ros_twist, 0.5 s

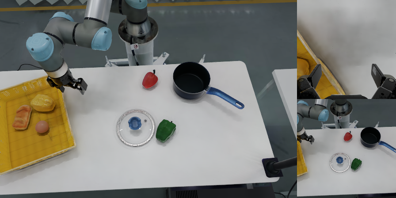R 559 -6 111, 0 0 -100, -33 94 0, 88. Camera 781 494 895, -39 -22 -90, -46 89 -1

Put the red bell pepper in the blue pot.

twist: {linear: {x: -0.206, y: 0.195, z: -0.009}, angular: {x: -0.01, y: -0.01, z: -0.19}}
gripper: {position: 0.089}
